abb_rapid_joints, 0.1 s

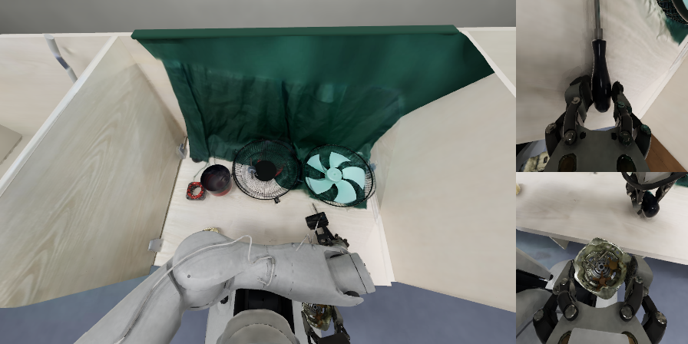R joints -157 -56 63 -115 -78 31 -31, 58 -166 41, 85 19 -48, 21 -98 0, 91. L joints 32 -113 14 -64 -85 48 47, 261 -249 21, 35 -28 -89, 26 -88 38, 35. Camera 232 10 676, 43 3 -90, 2 -100 -2
T_ROB_R: MoveAbsJ [-157.1,-56.3,63.2,-114.6,-78.1,30.6,-30.6], vmax, fine, tool0;
T_ROB_R: g_MoveTo 91.3;
T_ROB_L: MoveAbsJ [31.7,-112.9,14.5,-64.3,-84.6,47.5,46.6], vmax, fine, tool0;
T_ROB_L: g_MoveTo 35.5;

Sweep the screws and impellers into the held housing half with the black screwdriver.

T_ROB_R: MoveAbsJ [-157.2,-56.2,63.3,-114.9,-77.9,30.5,-30.7], vmax, fine, tool0;
T_ROB_R: g_MoveTo 50.6;
T_ROB_L: MoveAbsJ [31.6,-112.9,14.4,-64.6,-84.6,47.5,46.6], vmax, fine, tool0;
T_ROB_L: g_MoveTo 0.0;
